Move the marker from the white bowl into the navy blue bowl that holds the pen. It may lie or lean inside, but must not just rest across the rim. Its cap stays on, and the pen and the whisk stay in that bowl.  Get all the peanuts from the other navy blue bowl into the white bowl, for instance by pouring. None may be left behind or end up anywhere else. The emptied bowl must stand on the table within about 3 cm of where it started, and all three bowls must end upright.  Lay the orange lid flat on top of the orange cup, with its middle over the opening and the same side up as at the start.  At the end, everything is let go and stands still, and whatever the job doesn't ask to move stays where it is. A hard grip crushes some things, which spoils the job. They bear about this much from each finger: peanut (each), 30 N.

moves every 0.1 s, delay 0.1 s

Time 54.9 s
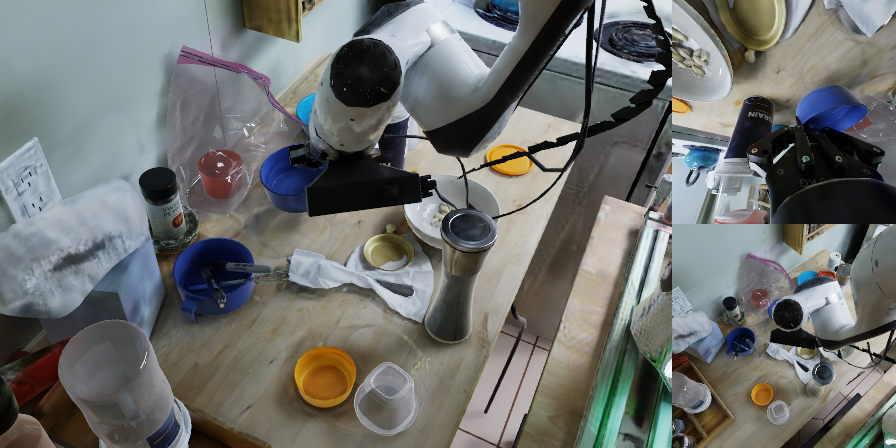C545 R497657436489582556402500480005e576520374

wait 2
R501504500
R501507500
R502515501
R503520502
R504523502
R503519503
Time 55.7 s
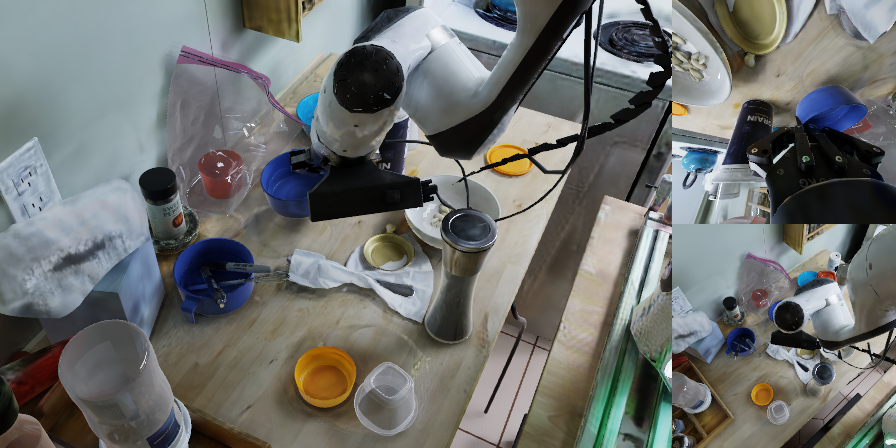C545 R498661435488582555402500480005e574521374

R501516503
R499513504
R498512504
R499511504
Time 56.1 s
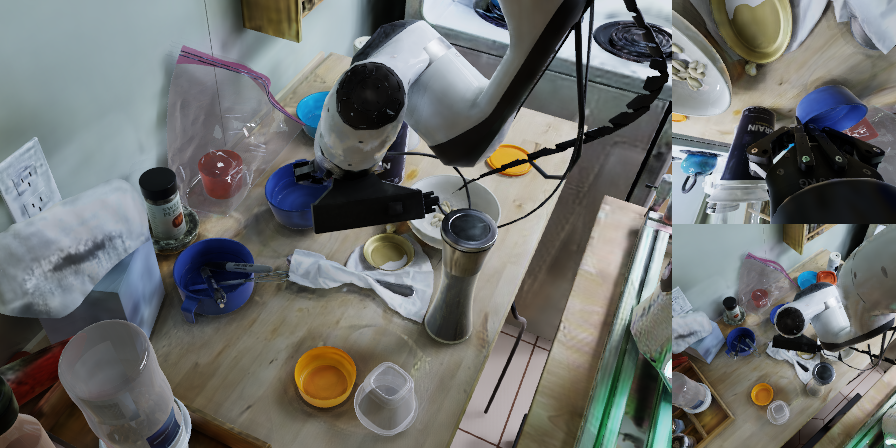C545 R499665435489582555402500480005e570523372

R499511504
R499510504
R499510504
R500509504
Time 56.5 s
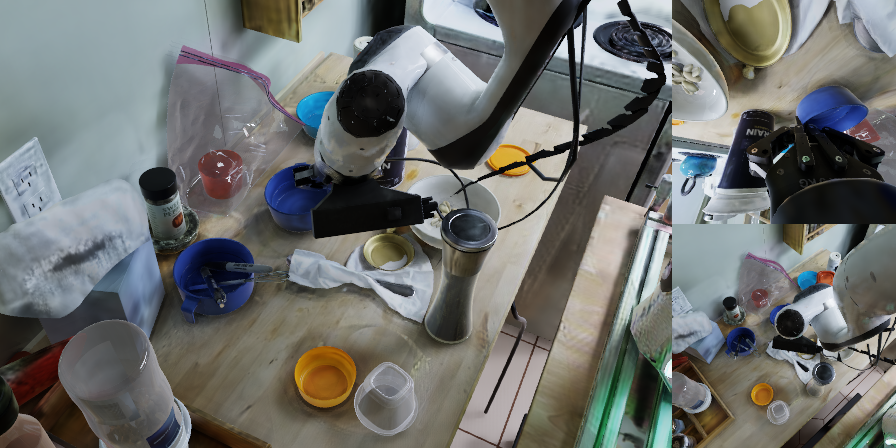C545 R498667435488582556402499480005e568524372

R501508504
R501508503
R501507503
R501507503
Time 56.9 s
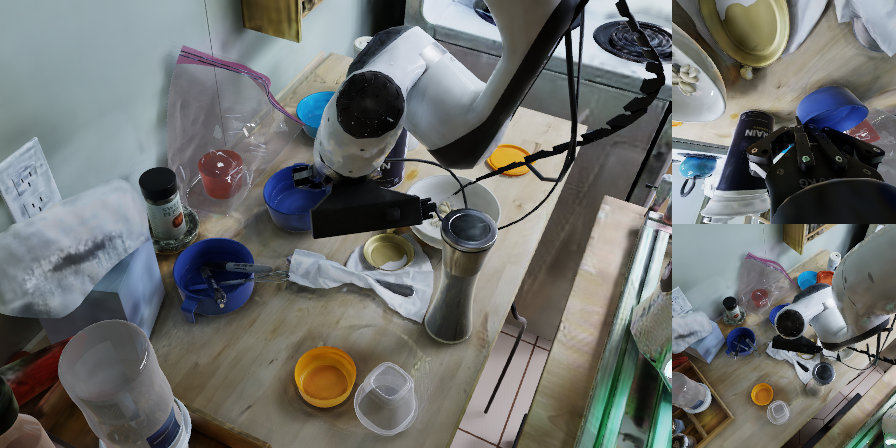C545 R498667435488582556402499480005e568525372

R502507503
R502507503
R502507503
R502507503
R502507503501500499531
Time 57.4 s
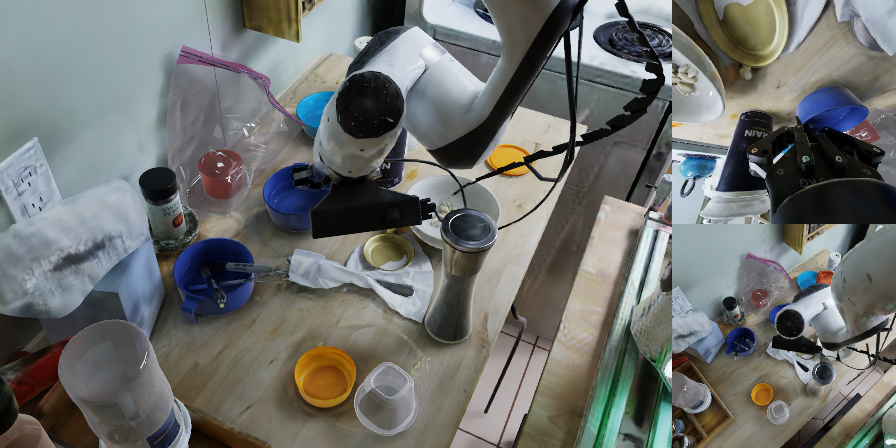C545 R498667435488582555402499480005e567525372

R502507503501500499531
R502506502501500499529
R500503502501501500519
R498498501500500501509
